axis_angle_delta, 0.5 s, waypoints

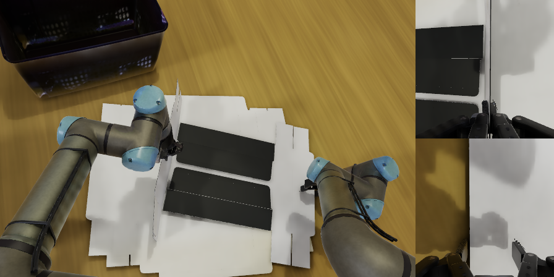R 453 -593 25, 8 35 -93, 21 91 36, 62. L 552 -63 145, -4 -16 -99, 22 96 -16, 3. Camera 136 -5 1114, 43 -18 -88, -8 -98 16

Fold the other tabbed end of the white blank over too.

right gripper: 6.2
left position: -0.1 -1.0 0.4; rotation: 0.97 -0.25 0.00 2.2; gripper: 0.0
